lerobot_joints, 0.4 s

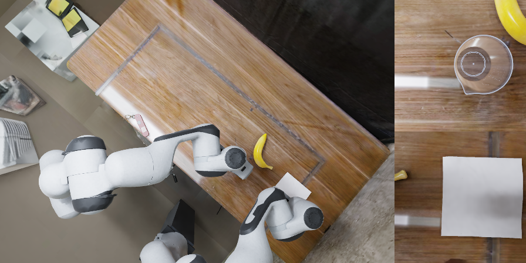R joints -21 10 -3 -129 1 139 20, 492 -468 191, 0 0 -100, 1 -100 0, 41. L joints -28 22 -14 -110 5 133 1, 473 -163 200, 0 -3 -100, 0 -100 3, 35. Camera 399 -53 1456, 6 5 -100, 65 -76 0
{"right_j1.pos": -20.9, "right_j2.pos": 10.2, "right_j3.pos": -3.1, "right_j4.pos": -129.1, "right_j5.pos": 1.0, "right_j6.pos": 139.2, "right_j7.pos": 20.0, "right_grip.pos": 52, "left_j1.pos": -28.4, "left_j2.pos": 22.4, "left_j3.pos": -13.5, "left_j4.pos": -109.8, "left_j5.pos": 5.3, "left_j6.pos": 132.8, "left_j7.pos": 0.5, "left_grip.pos": 45}

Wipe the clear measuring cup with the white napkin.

{"done": true}
